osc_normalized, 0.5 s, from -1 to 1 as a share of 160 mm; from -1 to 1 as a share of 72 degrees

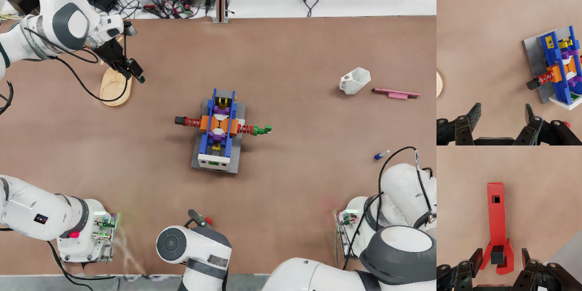R -100 127 71, -2 0 -100, -70 -71 1, 59. L 444 309 270, -12 -33 -94, -46 -82 35, 67. Camera -86 22 1039, 34 0 -94, -1 -100 0

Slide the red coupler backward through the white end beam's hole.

[0.001, -0.001, -0.049, -0.001, -0.003, -0.002, -0.26, 0.003, -0.007, 0.004, -0.002, 0.000, 0.001, -0.58]
